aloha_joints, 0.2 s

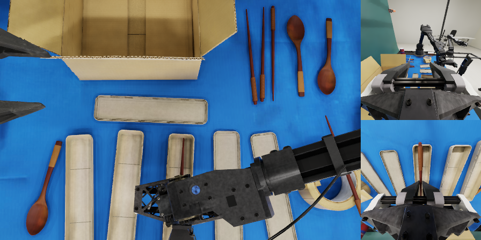R joints 17 33 -11 4 67 -73, -152 -2 53, -6 0 -100, 4 100 0, 4. L joints -1 -53 68 -2 -14 -1, -3 180 299, -1 -100 -1, -100 1 3, 61. Camera -135 12 681, 21 -2 -98, 1 -100 2
[-0.018, -0.932, 1.186, -0.029, -0.244, -0.010, 1.00, 0.298, 0.577, -0.191, 0.065, 1.172, -1.265, 0.07]

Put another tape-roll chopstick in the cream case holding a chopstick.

[-0.018, -0.932, 1.186, -0.029, -0.244, -0.010, 1.00, 0.293, 0.594, -0.235, 0.069, 1.172, -1.256, 0.00]
